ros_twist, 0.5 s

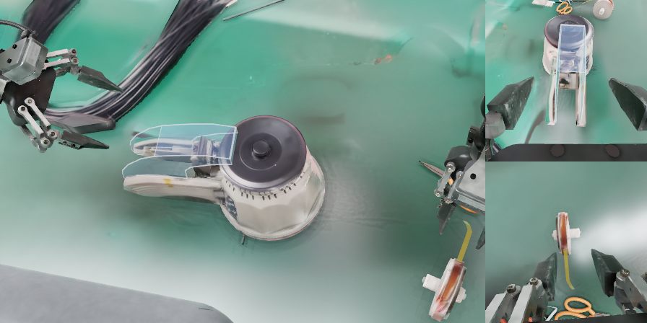R 287 -310 136, -38 10 -92, 25 97 0, 42. L 345 136 220, 8 -78 -62, -99 -11 0, 83. Camera 33 -199 791, 42 23 -88, 21 -96 -15

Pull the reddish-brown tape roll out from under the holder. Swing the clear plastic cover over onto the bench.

right_twist: {linear: {x: -0.019, y: -0.007, z: -0.033}, angular: {x: 0.00, y: 0.00, z: 0.00}}
right_gripper: {position: 0.042}
left_twist: {linear: {x: 0.002, y: -0.069, z: -0.018}, angular: {x: 0.10, y: 0.00, z: -0.04}}
left_gripper: {position: 0.077}
